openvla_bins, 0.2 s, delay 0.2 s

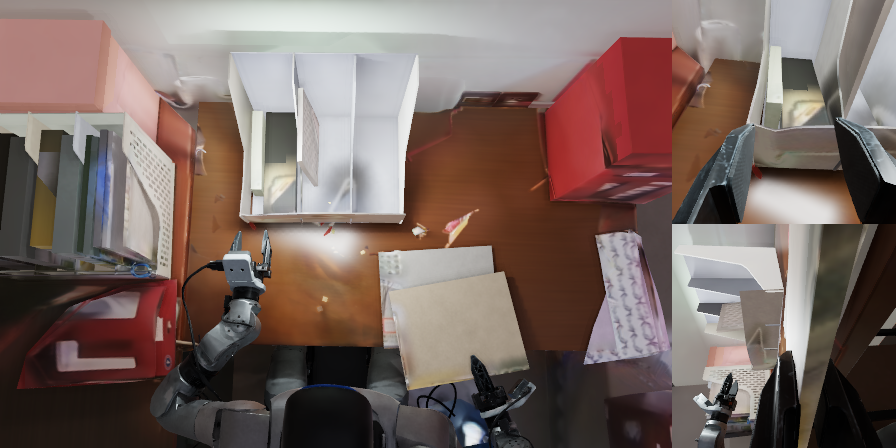R 284 279 1106, -31 -90 31, 6 31 95, 7. L -160 24 1037, 4 -90 43, 99 -1 -11, 45. Camera 1176, 0 -19 -98

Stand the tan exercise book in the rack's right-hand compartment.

130 122 122 135 137 126 0 128 128 128 128 128 128 141
